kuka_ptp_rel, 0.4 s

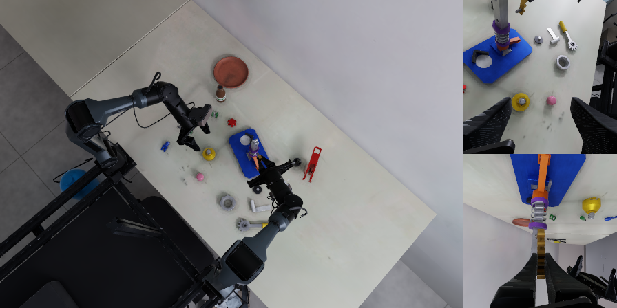R joints 3 106 -62 76 56 58, 385 -107 171, 29 82 -50, -95 29 -7, 9. L joints -13 94 -64 -45 64 67, 282 90 192, 1 -65 -76, -87 -38 31, 78. Camera 105 -255 1337, 18 20 -96, 73 -68 0

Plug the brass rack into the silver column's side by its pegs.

R: PTP_REL {A1 1.93, A2 1.03, A3 -0.88, A4 0.91, A5 -1.91, A6 1.18}
R: GRIP(0.0)
L: GRIP(78.1)
